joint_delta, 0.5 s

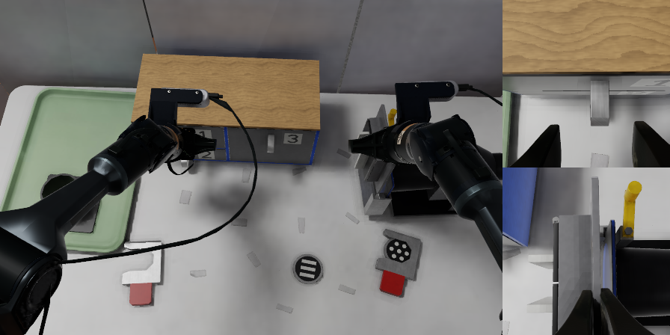R joints 14 91 -73 -11 46 16, 400 -224 223, 49 4 -87, 8 -100 0, 4. L joints -25 108 -75 22 36 -40, 433 148 145, 49 0 -87, -1 -100 0, 40. Camera -17 -7 956, 44 1 -90, 3 -100 0

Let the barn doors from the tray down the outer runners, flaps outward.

R497510516500478501496 L500501500500500502499
